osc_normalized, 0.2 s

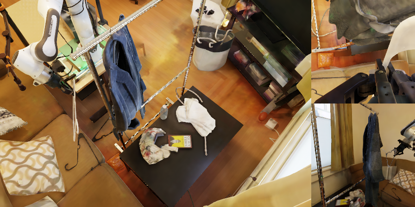R 428 -359 662, 49 34 -80, 87 -13 48, 7. Camera 1223 -482 1827, -33 32 -89, 69 72 0

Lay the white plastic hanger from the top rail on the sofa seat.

[-0.048, -0.017, -0.126, -0.008, 0.078, -0.056, 1.00]
